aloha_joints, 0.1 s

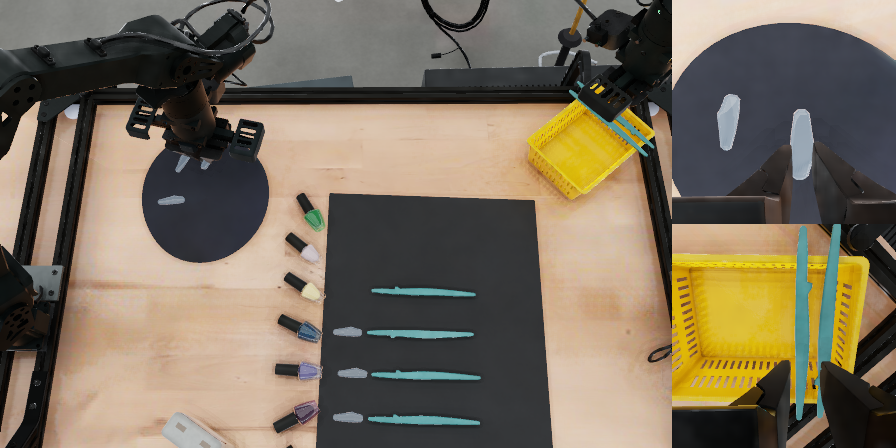R joints -68 101 80 -69 0 -20, 293 -351 119, -3 -2 -100, 66 -75 -1, 14. L joints 49 110 74 -55 0 -28, 245 228 46, -2 1 -100, -24 -97 0, 8. Camera -192 23 887, 37 2 -93, 1 -100 -2
[0.848, 1.922, 1.288, -0.956, -0.004, -0.494, 0.10, -1.193, 1.769, 1.388, -1.210, 0.001, -0.354, 0.17]

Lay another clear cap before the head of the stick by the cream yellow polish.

[0.693, 2.016, 1.437, -1.014, -0.007, -0.348, 0.02, -1.193, 1.769, 1.388, -1.210, 0.001, -0.354, 0.16]
